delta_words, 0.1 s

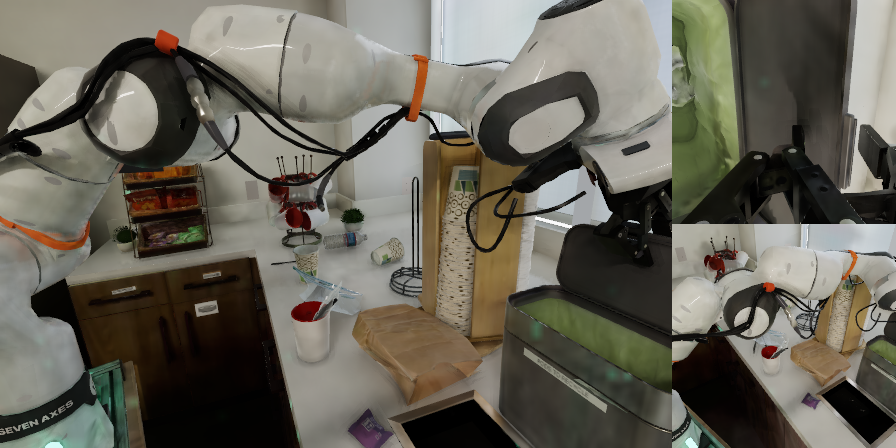R 421 178 424, 53 82 19, 78 -57 28, 46. Camera 496, -2 27 96, 100 6 0

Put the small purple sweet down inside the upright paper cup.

R left 9 near 4 tipaway 0 close 1
